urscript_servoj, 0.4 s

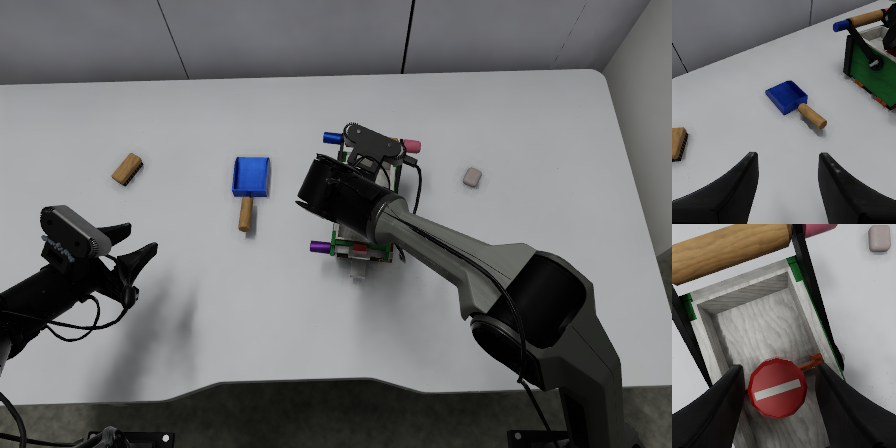R joints 46 124 -98 -33 67 86, 379 -41 111, 44 -24 -87, -47 -88 1, 48. L joints 32 75 -25 99 -50 -51, 287 282 160, 68 -50 -53, -59 -81 0, 43. Camera 9 2 853, 40 0 -92, -1 -100 -1
servoj([0.8077, 2.1556, -1.7051, -0.5739, 1.1633, 1.5094]) # right
rq_move(133) # right
servoj([0.5625, 1.3053, -0.4450, 1.7201, -0.8733, -0.8862]) # left
rq_move(145) # left

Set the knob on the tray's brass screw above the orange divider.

servoj([0.7969, 2.0890, -1.6052, -0.5916, 1.0513, 1.4046]) # right
